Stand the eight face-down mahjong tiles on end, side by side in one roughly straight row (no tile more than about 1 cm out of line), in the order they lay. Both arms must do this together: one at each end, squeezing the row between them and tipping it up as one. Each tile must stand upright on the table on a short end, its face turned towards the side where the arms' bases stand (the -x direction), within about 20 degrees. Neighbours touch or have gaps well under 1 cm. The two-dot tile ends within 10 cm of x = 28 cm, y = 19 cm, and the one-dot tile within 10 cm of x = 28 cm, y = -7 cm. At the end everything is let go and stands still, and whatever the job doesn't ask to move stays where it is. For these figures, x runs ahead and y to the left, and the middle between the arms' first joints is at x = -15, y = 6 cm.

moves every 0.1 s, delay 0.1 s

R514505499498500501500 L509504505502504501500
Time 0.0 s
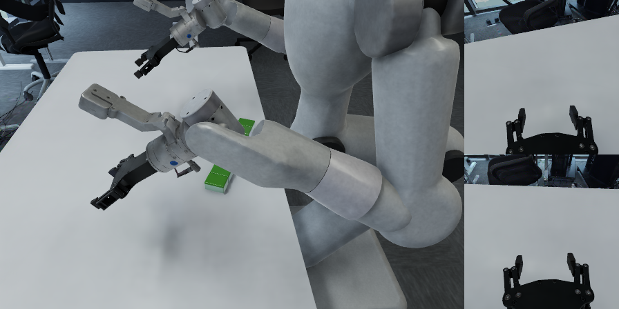C541 R432601458418555482479500598071e560595491 L441607349420560507510502599071e568595327

R528510498497499502500 L518508511504508502500
R537517498497499501500 L523513510504509501500
R525513500 L515509506503505500500
R526513499498499500500e531485510 L515509505503505500500
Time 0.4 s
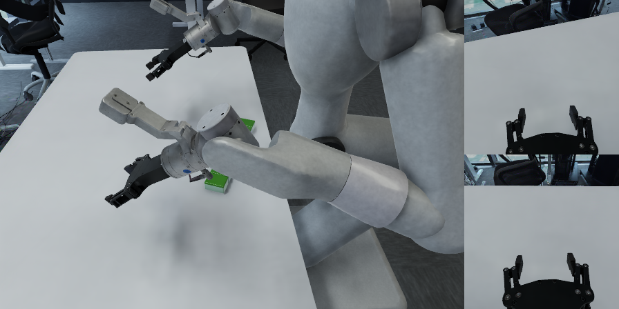C541 R443605456417552479478504597071e573592493 L448610353420557518520497598071e576590322

R530511498497499502500e540479512 L519508511504508501500e521482480
R538518499497498500500 L524513510504509500500e523479479
R525513500 L515509506502506500500
R526514500499500500500 L515509505502505500500
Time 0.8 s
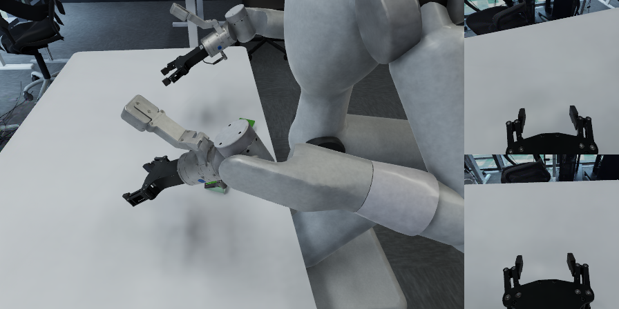C541 R454609456416548475476508597071e587584496 L455613357422555530531492595071e583585317

R530511498497499502500 L519509510504508501500
R538518497496498500500 L523514510504509501500
R525513500 L515510505502505500500
R526513499498500499500 L515510505503505500500
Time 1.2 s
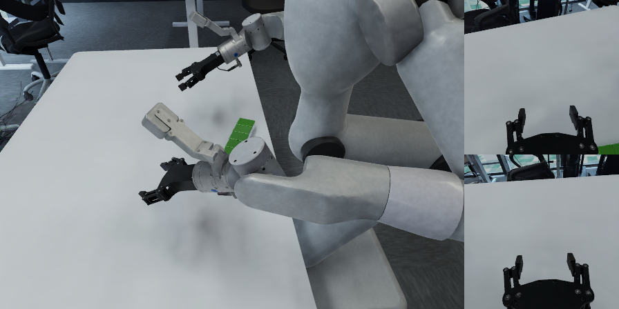C541 R464612455415545472474511596071e598574496 L462616361424551541541487590071e588580314

R531511498497499502500 L518508510504508501500
R538517498497499501500 L523514509504509500500
R526515500 L514509505502505501500
R526514499497500499500 L515510505502505500500
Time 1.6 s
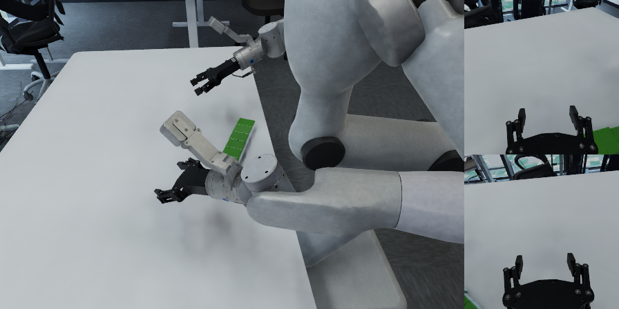C541 R475616454414541470473514595071e607564496 L468619365428546552550483585071e592576312

R531512497496499501500 L519509510504508501500
R538518498497499500500 L523513511505509501500
R525513499 L515509506503505500500
R526513499498499499500 L515510506502505500500
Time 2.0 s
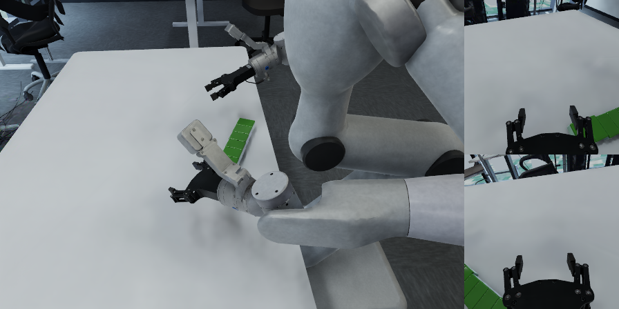C541 R486620453413537467472517594071e612556494 L475622369433542562559479578071e594573311

R531512497496499501500 L519509511504508501500
R538517497496499500500 L523513512505509501500
R525512498 L514509506503506501500
R524512499498499500500 L514509506502506500500
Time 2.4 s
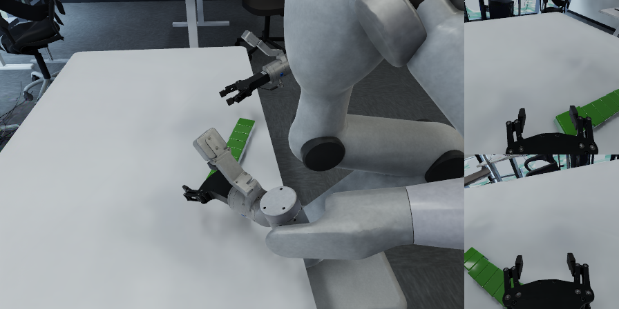C541 R497624452413534464470521593071e615551493 L483625374439536571567476570071e594572310

R530511497497499502500 L518509510504508501500
R535516498497499501500 L520510511504508501500
R524511498 L513507507502505501500
R520509499498500500500 L510506506502505501500
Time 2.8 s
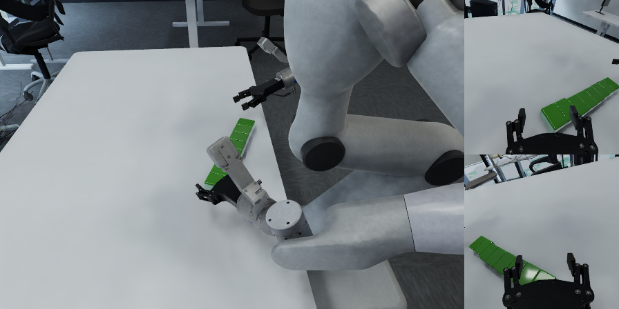C541 R508627452413529461467524592071e616548492 L490628378446531578574474561071e594572310

R519507498497500501500 L510506506502505501500
R518509499 L509505505502504501500
R515507499499499500500 L508504504502504501500
R512505498 L506503503502503500500
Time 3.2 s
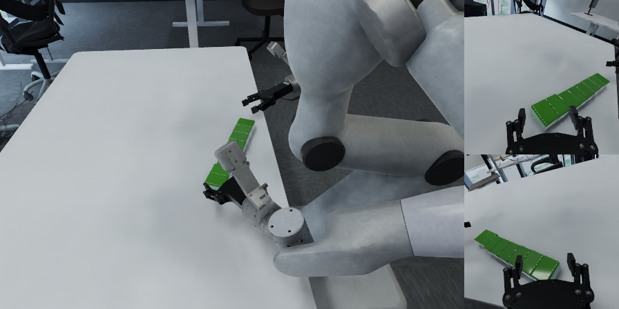C541 R514629451412526460466526591071e617547492 L494630380451528583579473555071e593573310

R510504499499500500500 L504503503
R509503499 L503502503501502501500
R509504499499500500500 L504502503
R508504499e498500505 L503502502501502501500
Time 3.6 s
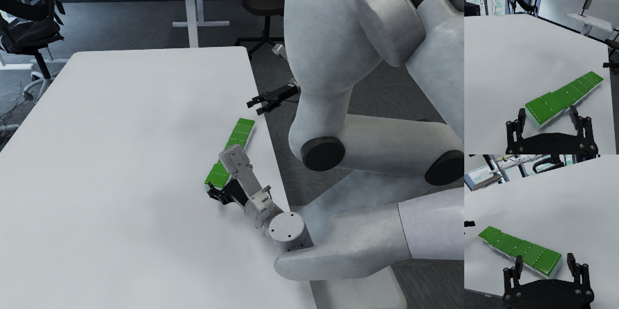C541 R518631451412525459466526590071e617547492 L496631381454526585580473553071e592574310

R508504499499500500500e498500506 L504502503
R505502499 L502501501
R502501499
hold
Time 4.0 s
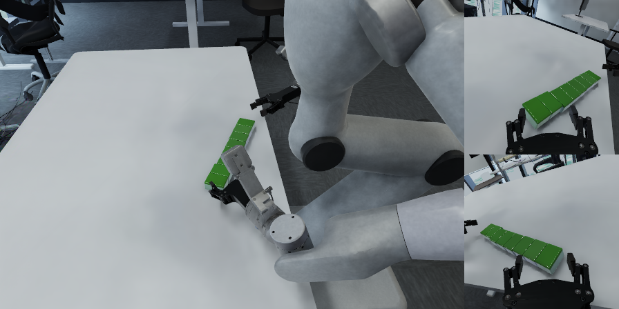C541 R519632451412525459466527590071e616548492 L497632382455525585581472551071e592575311

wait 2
R499513492 L501513504
R498525484499499500500 L502525507
R496521486 L501520507
R495513490 L501512507
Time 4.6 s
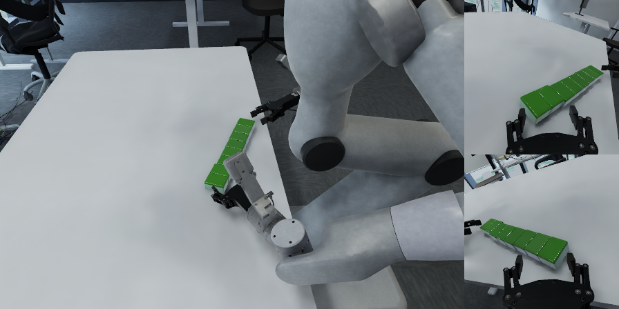C541 R519638446413525458465528589071e616553490 L498639384455526585581472552071e591577313

R496510492 L501510508
R496505491 L502506510
R496501489 L503501510
R497498488 L505498511
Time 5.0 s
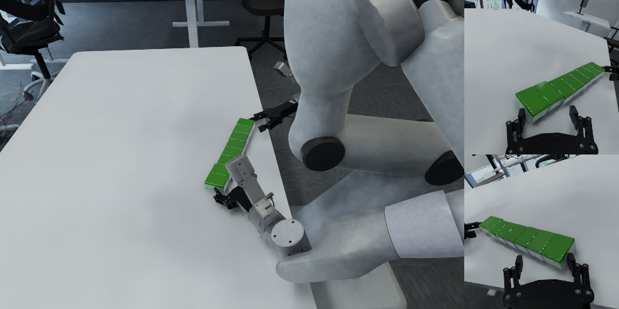C541 R518641443413525458465528590071e615557487 L498641387454526585581473552071e591579315

R497495488 L507498511
R494495488500497500500 L505498509501499499500
R491495489499495500500 L503498507502499499500
R483495489499492501500 L499498506502498499500
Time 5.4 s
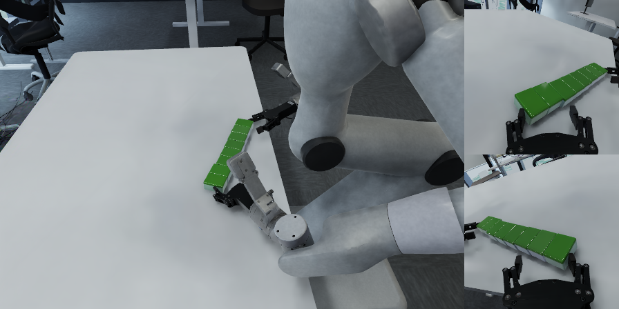C541 R516641442413527459466527590073e614558487 L497641387451526583579474555071e593579316

R475495489499491502500 L495498504502496499500
R468494488499489502500 L492497503502494499500
R464494488499488502500 L490497503502493500500
R475493489499491503500 L496497506502497500500
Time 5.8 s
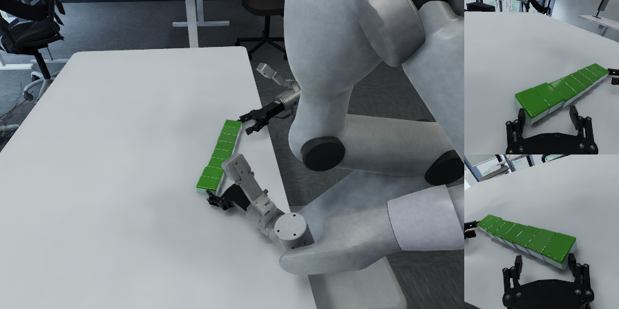C541 R504642441418527450457528586073e609563492 L491641384442526577572473564071e594580318

R475493489499491502500 L496497506502497500500
R470494487499489501500 L491497505502494500500
R476493489499491502500 L495497507502496499500
R478493489498492502500 L495497508502497499500
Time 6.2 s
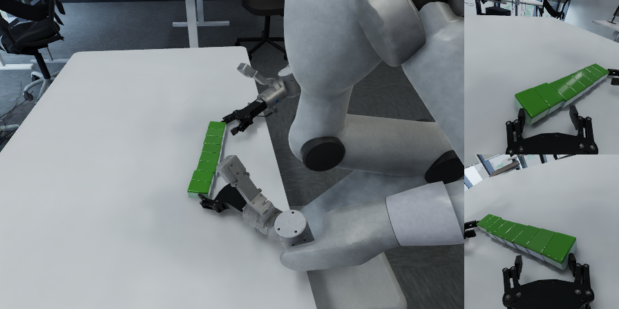C541 R494641440423527443449527582073e602570497 L487641383435526571566473570071e594581321

R477495488498491502500 L493497507501497500500
R476493488499491502500 L493496507501497500500
R487493489499494502500 L498496509
R491494489499495502500 L499496509502500500500
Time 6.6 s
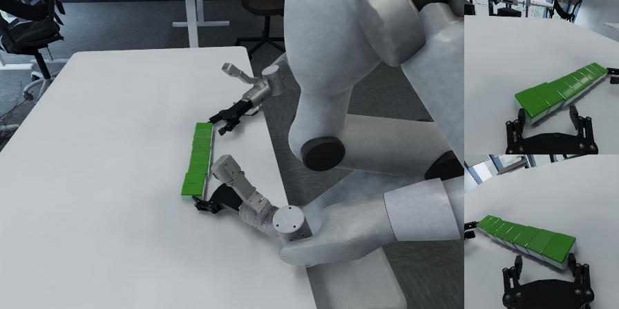C541 R485641440427527437443527578073e595575500 L483641382430527567561473575071e595582323

R491495488498494501500 L498496508502499500500
R490494488498494501500 L497496508502499501500
R493495488498495501500 L498496508502500501500
R495495488498495500500 L498496508501500500500
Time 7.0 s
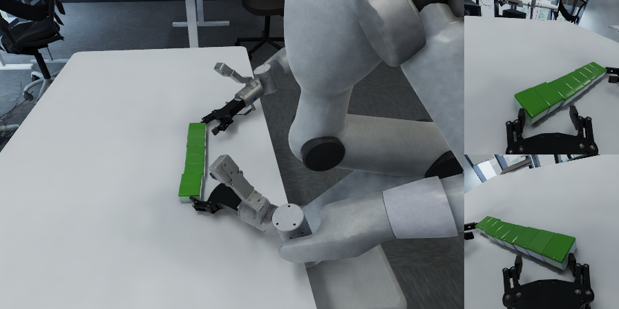C541 R480641439429526434440527575073e591578501 L482641381428526564558473577071e595583325

R499495489498496500500 L499496509
R499495489499496501500 L500496509502501501500
R498496489498496501500 L499496509502500501500
R497496488498495501500 L498496508
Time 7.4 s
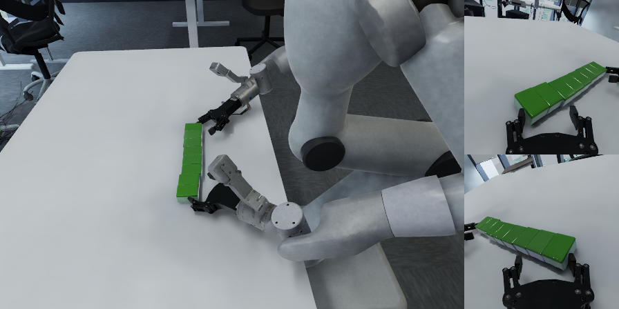C541 R478641439431526433438527574073e589579502 L480641381426526562556473578071e595583326

R499496489498496500500 L500496509
R502496489498497500500 L501496509
R504496489498497500500 L502496509
R505496489499497500500 L502496509
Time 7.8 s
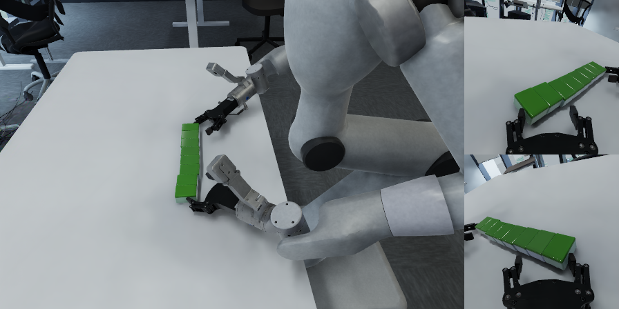C541 R476641439432526432437527573073e587580502 L480641381426526562556473578071e595583326

R505496489499497500500 L502496509
R505495489498497501500 L502496509
R505495489498497501500 L502496509
R505496489498497500500 L502496509
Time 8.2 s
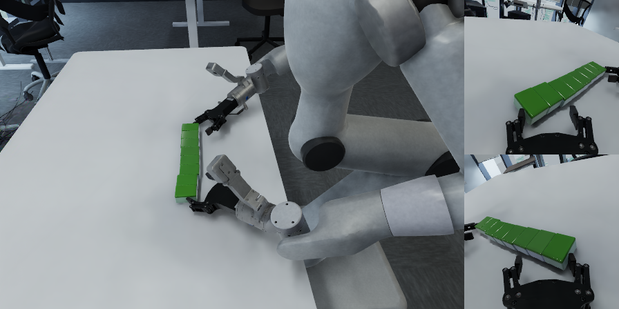C541 R477641439432526432437526573073e587580502 L480641381426526562556473578071e595583326

R505496489498497500500 L502496509
R505496489498497500500 L502496509
R505496489498497500500 L502496509
R505496489498497500500 L502496509
R505496489498497500500 L502496509
R505496489498497500500 L502496509
R503491489499498493500 L500491509502501492500
R501486489499498485500 L498486509502501484500
R500480489499497483500 L498482509502503483500
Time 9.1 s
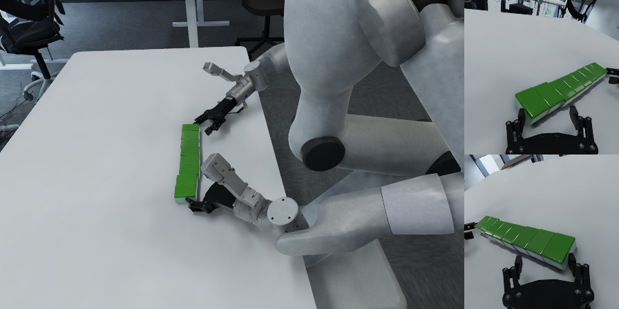C541 R476641438435535432442534574073e586579504 L479640381429536561551466579071e594583325

R498479490498497483500 L497481509503503484500
R495480490498497483500 L494481509504502484500
R493480490498498484500 L492481510504502484500
R491480489498498484500 L490481509503502484500
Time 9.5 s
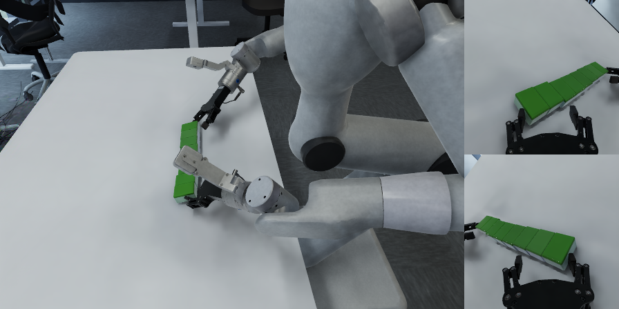C541 R475637438448553433453548574073e581579507 L477637381442553562539452578071e590585323

R490480489498498484500 L489481509503502484500
R488481490498498485500 L488481510504501484500
R486481490497499485500 L486482510505501484500
R485483490497500484500 L485483509505501484500
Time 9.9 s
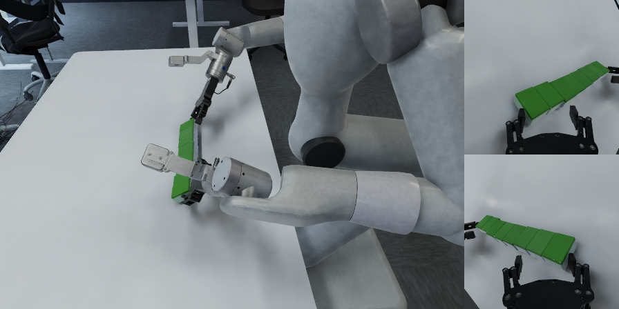C541 R472634438465566434468558575073e571585507 L474635380459567562524442578071e578590323

R484484490497500484500e454508504 L484484508505500484500e452499476
R483485490496499484500e444488530 L486488506503502484500
R488490493498497481500e438479535 L489490507504503481500e444484465
R486491495499498480500e438479526 L488491507504503481500e443481470
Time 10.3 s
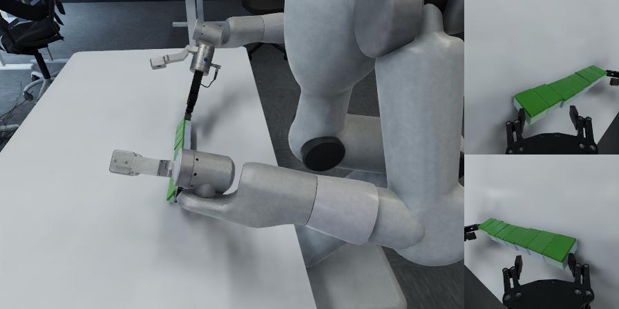C541 R466632438481572433484564575073e554586508 L468632380474573563508436577071e561589317

R485491495499498482500e443478519 L487492506503502482500e446478474
R488491495499498490500e461481514 L491493506502502490500
R489493496499499494500 L493494506502502494500
R493496495498499493500 L495496506503501493500e476484488
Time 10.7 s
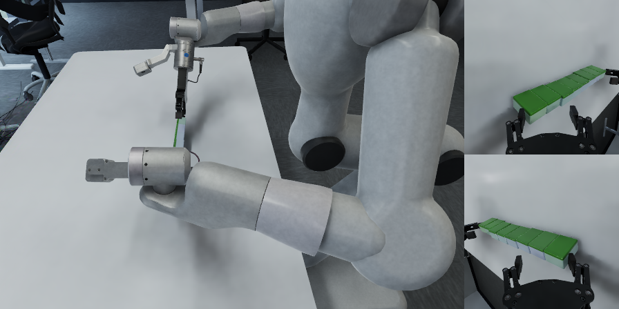C541 R462631438496575434496566575073e537578515 L465631380489575565497435576071e545583309

R492496495499499494500 L493497505503501494500e475481487
R494496494499499494500e477482507 L494497504502501494500
R494497495498499497500e481482508 L494498504501501497500
R493498497 L494498505
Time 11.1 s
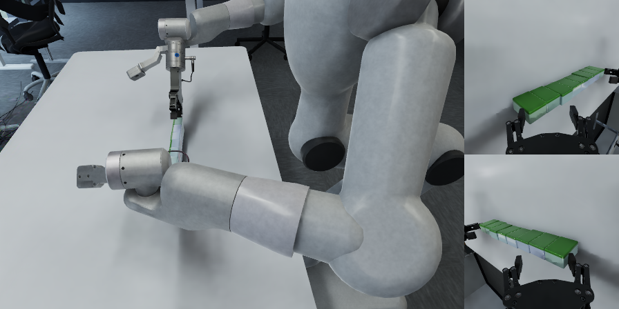C541 R460632437502575434500566575073e530575516 L462632379495576565492435575071e538578306

R495498497 L496498505e490489493
R499498495 L498498504e492488492
R501497494e496494503 L500498503
R501497494e497494504 L500497503
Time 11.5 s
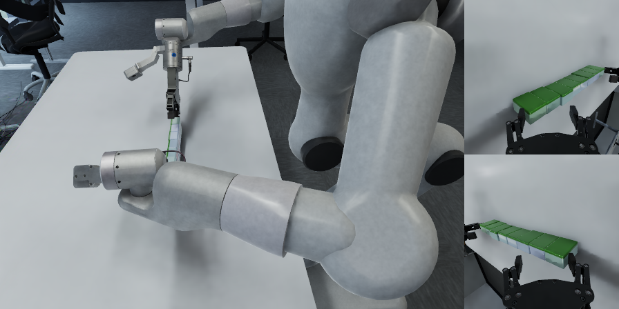C541 R458632438501575434500566575073e527573517 L461632380495575566492434575071e535575304

R501497495 L501497504
R501497495 L501497504
R502497495 L501497503
R502498495 L501497503
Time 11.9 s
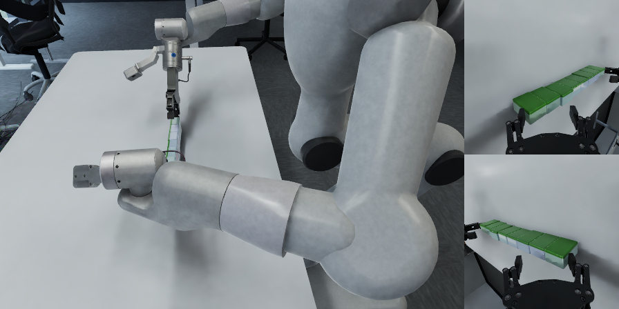C541 R458632438502575434500566575073e527572518 L461632380495575565492434575071e535575304

R502498495 L501498503
R501497496 L500498503
R501497496 L500498503
R501498496 L500498503
R501498496 L500498503
R501497496 L500498503
R501499497 L500499502
R501501498 L501501501
R501501502 L501501497
R501502506e497486510 L500502492e498488491
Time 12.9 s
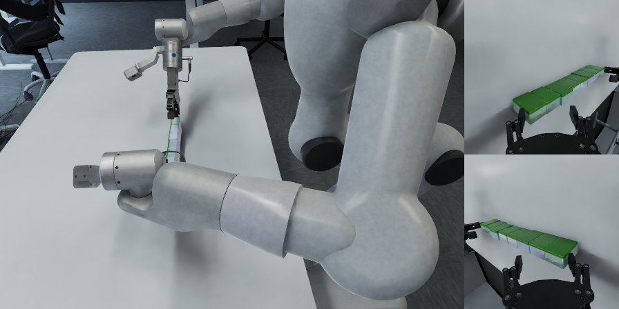C541 R458632438502574433500567574073e527571519 L461632380495575566493433574071e536574303

R501496512500500503500e501478517 L501496487500500502500e502482483
R500489519501500506500 L501490481498500506500
R502474521502501509500 L503474480498499509500
R506462518502501511500 L507462483498499511500
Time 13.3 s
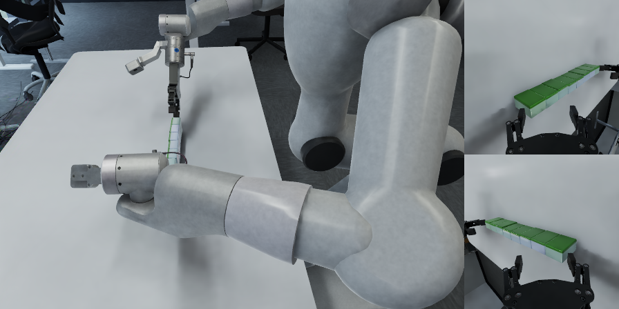C541 R458625441496573431495568573072e529565524 L462626375490573567497432573071e538569298

R505476513502500507500 L505476489498500507500e513478482
R503497509e503486508 L502496493e503488493
R501503504e499492503 L499503494
R499502505 L498502495
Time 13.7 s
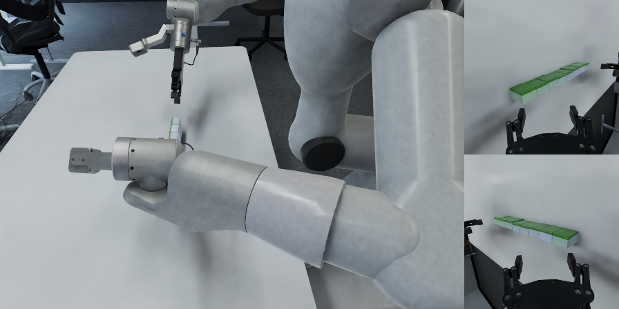C541 R460619444492573432491568573072e533558529 L463619374486573567502432573071e542563293

R498501504 L498502495
R499502504 L498502495
R499502503 L499502496
R499501502 L499501497
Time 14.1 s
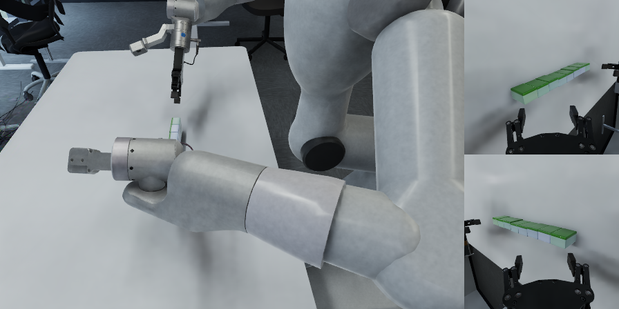C541 R460619444492573432491567574072e533558529 L463619373485573566502433574071e542563293

hold
hold
hold
hold
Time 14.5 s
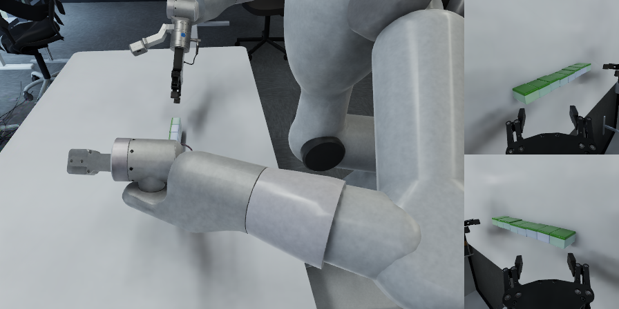C541 R460619445491573433491567574072e533557529 L463619373485573566502433574071e542563293

hold
hold
hold
hold
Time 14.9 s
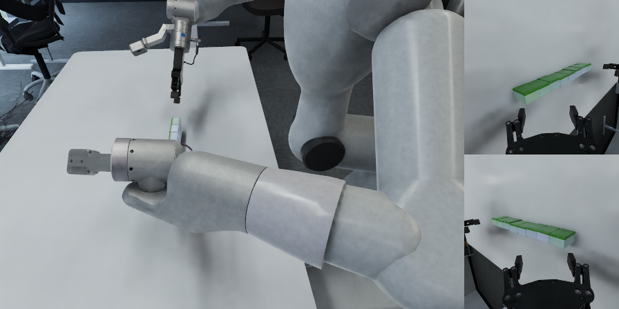C541 R460619445491573433491567574072e533557529 L463619372485573566502433574071e542563293

hold
hold
hold
hold
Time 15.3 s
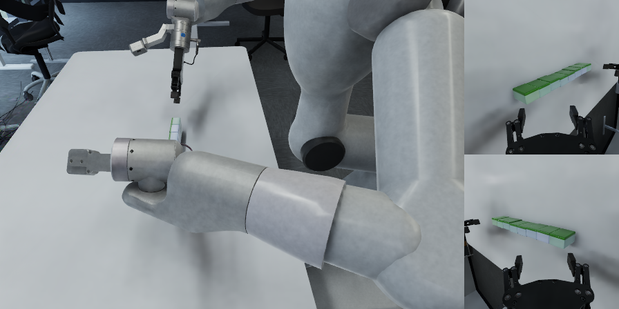C541 R460619445491573433491567574072e533557529 L463619372485573566502433574071e542563293

hold
hold
hold
hold
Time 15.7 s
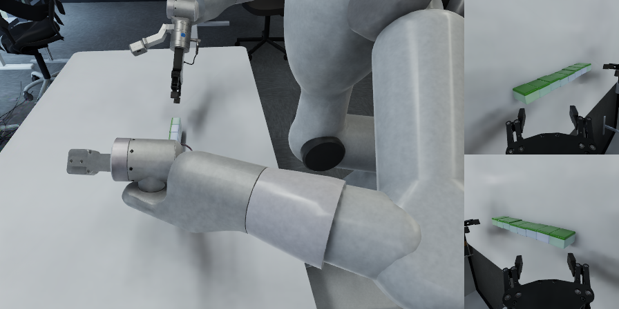C541 R460619445491573433491567574072e533557529 L463619372485573566502433574071e542563293

done
